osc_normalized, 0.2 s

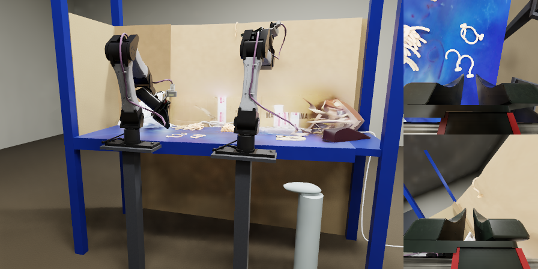R 478 -146 473, 58 53 62, 81 -30 -50, 18. L 195 155 57, 20 -74 -65, -96 -28 2, 30. Camera -1009 -361 268, 94 28 -19, 28 -96 0

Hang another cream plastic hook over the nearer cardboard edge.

[0.000, 0.000, 0.000, 0.000, 0.000, 0.000, 0.59, 0.007, -0.010, -0.067, -0.003, 0.006, 0.011, 0.30]
